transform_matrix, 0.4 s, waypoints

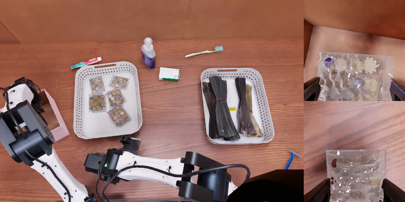R 151 123 42, 24 -15 -96, -20 -97 11, 52. L 289 518 23, -36 30 -88, 77 63 -10, 72. Camera 6 58 896, 42 -1 -91, -3 -100 0
right matrix: 0.952 -0.196 0.237 0.151 -0.162 -0.975 -0.155 0.123 0.262 0.109 -0.959 0.042; gripper: 0.052
left matrix: -0.524 0.770 -0.363 0.289 0.715 0.630 0.303 0.518 0.462 -0.101 -0.881 0.023; gripper: 0.072

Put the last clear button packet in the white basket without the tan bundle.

right matrix: 0.949 -0.196 0.245 0.155 -0.187 -0.980 -0.061 0.138 0.252 0.012 -0.968 0.104; gripper: 0.011
left matrix: -0.545 0.776 -0.316 0.298 0.706 0.629 0.326 0.528 0.452 -0.045 -0.891 0.092; gripper: 0.031
